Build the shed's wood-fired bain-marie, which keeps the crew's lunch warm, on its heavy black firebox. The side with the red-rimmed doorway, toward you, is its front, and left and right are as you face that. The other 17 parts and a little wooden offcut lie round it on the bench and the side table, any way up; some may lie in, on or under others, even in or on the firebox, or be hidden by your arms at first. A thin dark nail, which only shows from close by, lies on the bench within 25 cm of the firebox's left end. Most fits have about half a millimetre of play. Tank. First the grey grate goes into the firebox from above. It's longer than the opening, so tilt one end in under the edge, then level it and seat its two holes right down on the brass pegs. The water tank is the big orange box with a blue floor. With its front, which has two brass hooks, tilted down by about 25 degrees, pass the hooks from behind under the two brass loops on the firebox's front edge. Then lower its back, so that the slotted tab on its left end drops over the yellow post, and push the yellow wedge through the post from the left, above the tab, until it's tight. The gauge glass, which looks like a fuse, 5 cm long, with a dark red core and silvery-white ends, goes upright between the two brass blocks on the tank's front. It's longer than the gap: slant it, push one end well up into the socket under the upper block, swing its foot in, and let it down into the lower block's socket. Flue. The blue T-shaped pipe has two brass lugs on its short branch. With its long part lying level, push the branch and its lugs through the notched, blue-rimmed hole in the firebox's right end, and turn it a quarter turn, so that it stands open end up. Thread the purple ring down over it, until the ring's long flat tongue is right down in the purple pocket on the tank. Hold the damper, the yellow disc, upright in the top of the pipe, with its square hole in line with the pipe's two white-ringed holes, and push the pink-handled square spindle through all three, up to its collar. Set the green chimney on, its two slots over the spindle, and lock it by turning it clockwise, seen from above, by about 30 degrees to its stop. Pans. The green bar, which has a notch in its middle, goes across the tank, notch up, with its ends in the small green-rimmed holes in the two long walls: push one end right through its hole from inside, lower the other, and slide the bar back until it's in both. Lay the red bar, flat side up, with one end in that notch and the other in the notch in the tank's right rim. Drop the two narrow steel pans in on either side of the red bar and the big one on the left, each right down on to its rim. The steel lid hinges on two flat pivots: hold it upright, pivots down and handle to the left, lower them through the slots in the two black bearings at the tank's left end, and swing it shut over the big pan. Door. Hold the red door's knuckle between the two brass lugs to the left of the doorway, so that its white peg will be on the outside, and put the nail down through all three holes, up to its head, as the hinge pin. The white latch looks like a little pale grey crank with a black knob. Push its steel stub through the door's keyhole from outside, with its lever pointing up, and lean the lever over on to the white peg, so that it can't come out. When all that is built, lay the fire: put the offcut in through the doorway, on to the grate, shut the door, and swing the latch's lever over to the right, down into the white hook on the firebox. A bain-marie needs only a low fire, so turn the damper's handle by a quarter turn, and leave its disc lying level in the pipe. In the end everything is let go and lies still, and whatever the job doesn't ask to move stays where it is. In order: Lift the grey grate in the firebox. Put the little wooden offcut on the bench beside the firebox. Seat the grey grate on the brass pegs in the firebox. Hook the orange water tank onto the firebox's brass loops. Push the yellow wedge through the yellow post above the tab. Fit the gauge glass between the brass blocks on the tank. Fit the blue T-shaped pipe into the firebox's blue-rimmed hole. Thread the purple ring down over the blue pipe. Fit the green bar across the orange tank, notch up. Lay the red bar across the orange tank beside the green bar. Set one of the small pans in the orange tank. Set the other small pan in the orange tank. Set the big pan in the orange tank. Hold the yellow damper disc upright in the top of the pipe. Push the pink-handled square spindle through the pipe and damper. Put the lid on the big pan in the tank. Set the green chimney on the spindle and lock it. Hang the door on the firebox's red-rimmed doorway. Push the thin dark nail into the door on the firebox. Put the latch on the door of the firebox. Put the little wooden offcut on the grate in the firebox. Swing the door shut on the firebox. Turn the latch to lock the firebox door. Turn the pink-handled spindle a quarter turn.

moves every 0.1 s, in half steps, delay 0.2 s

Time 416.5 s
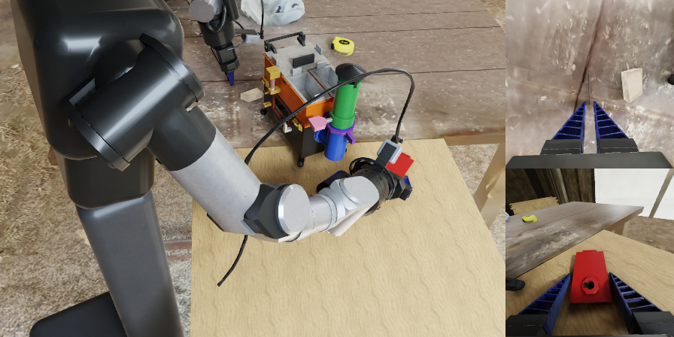C546 R585722460554536576580507441076e504654375 L485722547523597508535500406017e426605538

L500506500
L500504500
L500504500
L502504500
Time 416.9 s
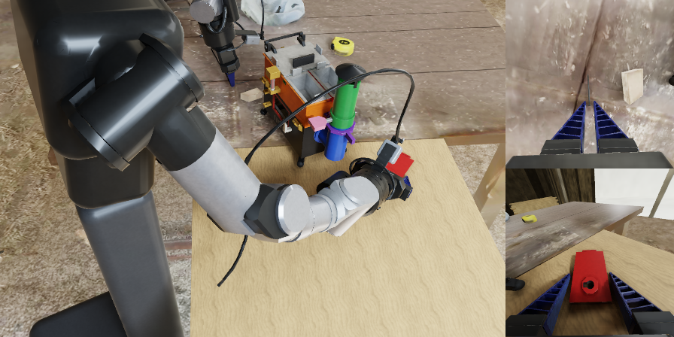C546 R585722460554536576580507440076e504654375 L485723547523597508535500406017e427605538

L502504502
L500500500
L500500500
hold
